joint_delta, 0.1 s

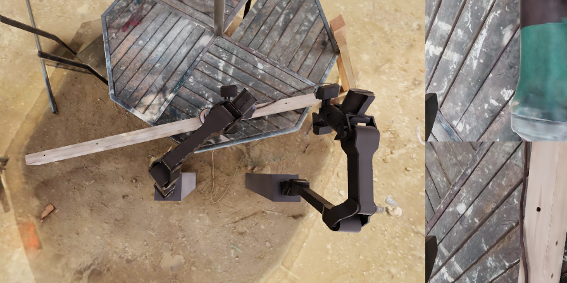R joints -4 73 77 -50 0 73, 350 -332 267, 70 -4 -72, -70 -24 -67, 82. L joints -48 108 109 -60 -20 46, 356 7 224, 58 -11 -81, -82 -7 -57, 86. Camera 81 73 866, 19 1 -98, 1 -100 -1

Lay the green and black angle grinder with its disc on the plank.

done
